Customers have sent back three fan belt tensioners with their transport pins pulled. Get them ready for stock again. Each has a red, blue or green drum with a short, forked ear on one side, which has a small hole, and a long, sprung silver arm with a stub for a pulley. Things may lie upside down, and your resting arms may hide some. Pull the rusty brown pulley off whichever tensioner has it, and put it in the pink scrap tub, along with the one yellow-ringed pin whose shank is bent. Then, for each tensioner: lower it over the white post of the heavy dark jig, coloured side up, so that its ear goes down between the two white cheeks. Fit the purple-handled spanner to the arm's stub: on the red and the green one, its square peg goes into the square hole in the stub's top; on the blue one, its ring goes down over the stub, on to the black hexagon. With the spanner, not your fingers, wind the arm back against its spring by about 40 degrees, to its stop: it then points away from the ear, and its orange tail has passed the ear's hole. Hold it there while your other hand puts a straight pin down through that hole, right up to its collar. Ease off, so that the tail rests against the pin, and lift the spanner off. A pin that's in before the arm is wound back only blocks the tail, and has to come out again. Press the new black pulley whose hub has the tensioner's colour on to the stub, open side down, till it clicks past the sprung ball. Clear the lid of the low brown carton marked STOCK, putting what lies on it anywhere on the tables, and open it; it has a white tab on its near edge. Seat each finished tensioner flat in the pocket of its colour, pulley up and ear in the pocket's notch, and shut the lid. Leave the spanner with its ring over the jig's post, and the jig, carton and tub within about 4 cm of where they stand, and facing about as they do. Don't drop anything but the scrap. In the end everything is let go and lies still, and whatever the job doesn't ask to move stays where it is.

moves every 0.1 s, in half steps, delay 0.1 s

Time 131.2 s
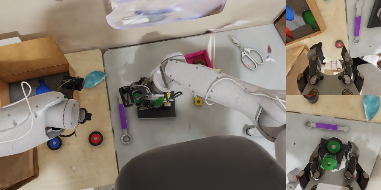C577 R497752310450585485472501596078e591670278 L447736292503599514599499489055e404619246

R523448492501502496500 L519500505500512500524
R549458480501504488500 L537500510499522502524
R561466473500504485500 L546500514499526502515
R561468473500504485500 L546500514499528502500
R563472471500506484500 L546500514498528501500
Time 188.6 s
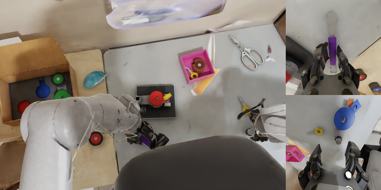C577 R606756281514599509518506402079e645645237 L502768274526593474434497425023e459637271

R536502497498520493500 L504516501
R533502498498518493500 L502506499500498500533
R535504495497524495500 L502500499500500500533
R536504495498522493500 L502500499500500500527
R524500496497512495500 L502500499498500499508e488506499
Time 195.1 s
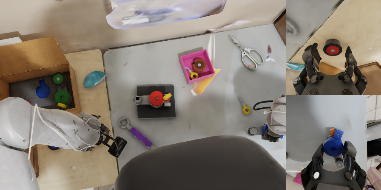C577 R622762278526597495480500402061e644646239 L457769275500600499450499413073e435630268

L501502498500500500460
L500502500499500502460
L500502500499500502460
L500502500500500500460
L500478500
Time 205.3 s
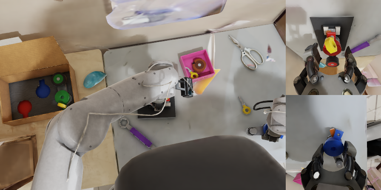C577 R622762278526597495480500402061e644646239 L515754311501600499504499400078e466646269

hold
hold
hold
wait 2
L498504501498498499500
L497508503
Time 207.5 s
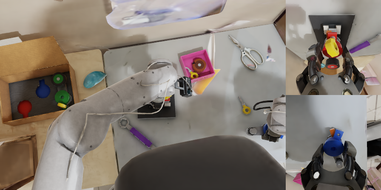C577 R622762278526597495480500402061e644646239 L514755311500600498504498400061e465648268

L503484503e483500502
L503484503
L503484503
L503482505
L503482503
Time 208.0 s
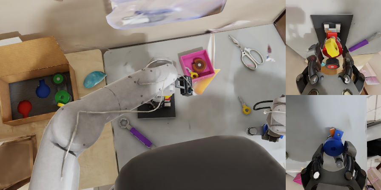C577 R622762278526597495480500402061e644646239 L515752311500600498504498400061e463648269

L503482503
L503482503
L503482505
L503482505
L503482505e487498501
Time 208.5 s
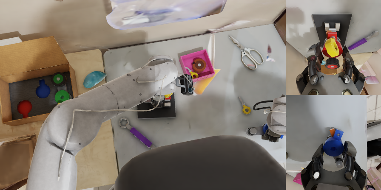C577 R622762278526597495480500402061e644646239 L515749311500600498504498400061e462646269

L503482503e485500500
L504486499
L504490499
L503494503
L503494505
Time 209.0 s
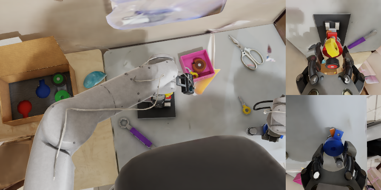C577 R622762278526597495480500402061e644646239 L515746311500600498504498400061e460645270

L501496504
L503496503
L503496503
L501496502
hold
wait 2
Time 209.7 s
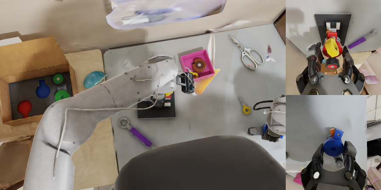C577 R622762278526597495480500402061e644647240 L515745312500600498505498400061e459645270

hold
R473494507500496500490 L471492499500508500490
R446488515499492502490 L443486497500516500490
R424486523501488504490 L421484502502520501490
R452490516501492502490 L450490501502512501490
R452490516502494501490 L451490499499512502490
R445486519501492498490 L439488496499520502490
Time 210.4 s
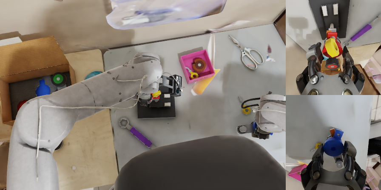C577 R611760281526597496485500401061e642649244 L504742311501600498492498400061e448640270

R424484523501488502490 L419486502501520502490e433484489
R450490516501492502490 L451490499500510500490e455494490
R453490515499494502490 L457490497500510500490
R444488516500492500490 L445486496500520500490
R427484524501490502490 L421482500500520500490
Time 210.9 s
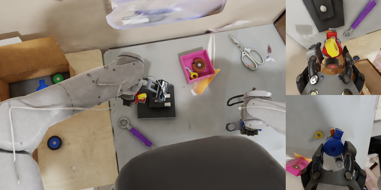C577 R598757285526597498492500400061e638653250 L490739310500600498476498403061e437636268

R453490515501492502490 L448490501500510500490
R452490516502492501490 L451490499499512502490
R444488518500492500490 L441488495499520502490
R426484524501490502490 L421486500501518502490
R454488517502494501490 L451492499500510500490e480466491
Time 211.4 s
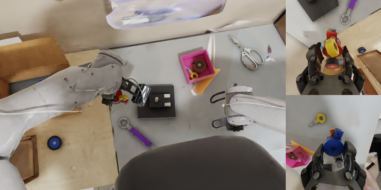C577 R585755289525597500499500400061e632657257 L475735310500600498461498408061e426632264

R455490515500494500490 L453492498500512500490e486462492
R445488519500492500490 L434490499501520502490
R427484524501488502490 L418490499499520502490
R455488515502492501490e470486538 L449496497499510502490
R455490515502494501490e465480540 L453498498499510502490e492470492
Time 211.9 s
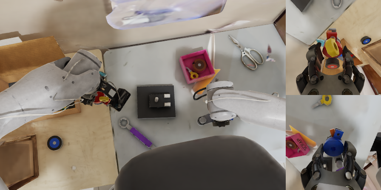C577 R571752292525597501506500400061e624659265 L461733310500600498448498415061e418626260

R447486521501492498490 L439500495500518500490e490462489
R431482525502488501490 L413498500501520504490
R455488515502492501490 L445498498499510502490
R455488515500494500490e460478535 L449500499499510502490
R445488519500492500490e445472544 L436500498500518500490e500466494
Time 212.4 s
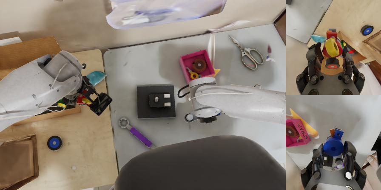C577 R559749296525597503512500401061e614658274 L448733309500600498437498423061e415621257

R430482529504488499490 L416502497499518502490e500462494
R456488517502494499490 L440498499500512506490
R455490513500494500490 L444500500501512504490
R445486519500492500490e442470530 L436500498500518500490
R430482523502490501490e429464535 L414500496499518504490
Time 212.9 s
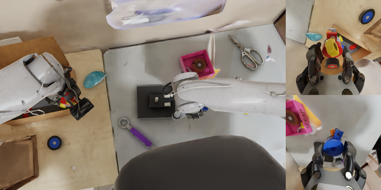C577 R547747299525597504518499402061e603654281 L435733309500600498425499434061e414616255

R460486520504492499490 L445500498499510502490
R470492513502494499490 L447500498499510502490
R473494509499496498490e463480513 L435500497499518502490
R464492511500494500490e457474514 L414500496501518504490
R480492513 L445500498499510502490
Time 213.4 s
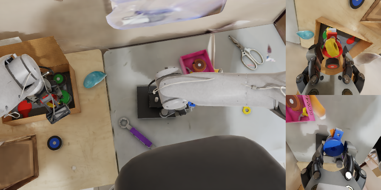C577 R536744302525597506524500403061e591649286 L419733308499600498416498446061e411614253

R481492509 L445500496499510502490
R473494507501496498490 L435502497500518500490
R464492511500494500490 L415502494499518502490
R476494506e471482507 L443502496499510504490
R477494508500498500490e472480505 L446506494499510504490
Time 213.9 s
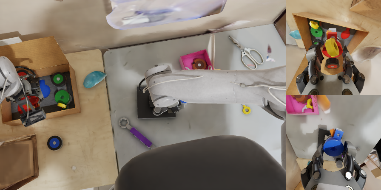C577 R530743304524597507528500404061e584647287 L405732308499600499409499458061e409615251

R474490514502496499490 L436508493498518499490
R465490514502494499490 L415508492499518502490
R462490513501494498490 L426530491499516504490
R457490514500494500490 L440550493497516503490
R464492509 L457548489497512503490
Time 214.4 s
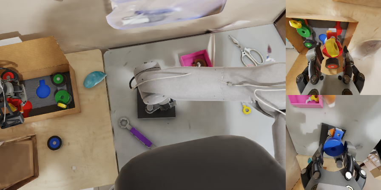C577 R522741307525596508532500405061e577645288 L390736308499600500404499474061e408620251

R476502504500496500490 L477550492
R484510504 L492552498
R487512503 L499550496
R494508500 L497528497
R496506501 L497524497
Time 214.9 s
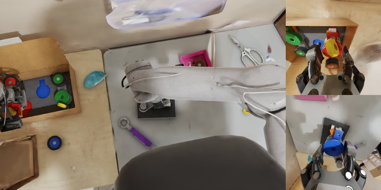C577 R517742309525597509534500406061e571646288 L386747307498600499403497477061e409631253

R495508503 L498524501
R493508502 L501526498
R494506500 L499522498
R496504501500498500490 L498518499
R498504501 L498516499
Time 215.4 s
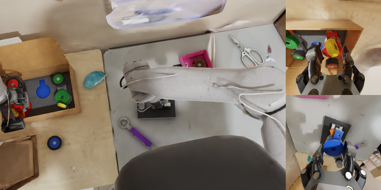C577 R516743309524597509534500406061e570647287 L386752307498600499403497477061e411636254

R498506501 L498516499
R496506501 L499516498
R498504499 L498512499
L498508499
L498504499
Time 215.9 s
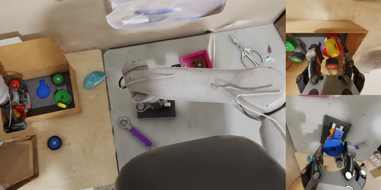C577 R515744309524597509534500406061e569648287 L386755307498600499403497477061e412639254

hold
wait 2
L498506499
L498512499
L499510498
L498512499
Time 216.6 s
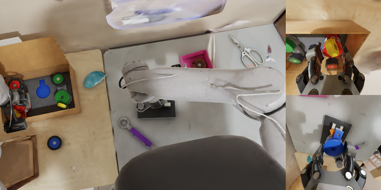C577 R515744309524597509534500406061e569648287 L386757307497600499403497477061e412641254

L498512501
L498510499
L499512498
L498514499500502500490
L500510500
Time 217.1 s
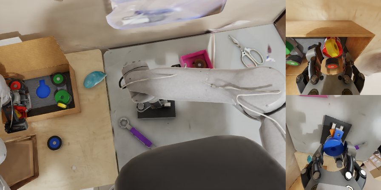C577 R515744309524597509534500406061e569648287 L385760307497600499403497477061e413644255

L500510500
L500512500
L499512498
L499512498
L501514498
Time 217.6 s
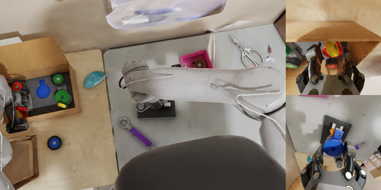C577 R515744309524597509534500406061e569648287 L385762307497600499402497478061e415648254

L501510498
L501506498
L500500500
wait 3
R500506500
R501512498500498500490
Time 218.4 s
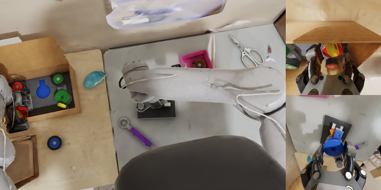C577 R515744309524597509534500406061e569648287 L385763308497600499402497478061e415649254

R502512499
R501510498
R500512500
R500512500
R500512500
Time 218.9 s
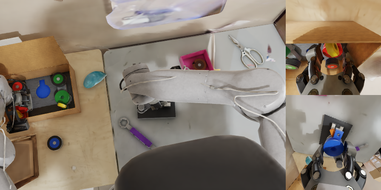C577 R515747309524597509535500406061e569649287 L385763308497600499403497478061e415649254

R499512502
R500512500
R500512500
R500514500
R500512500
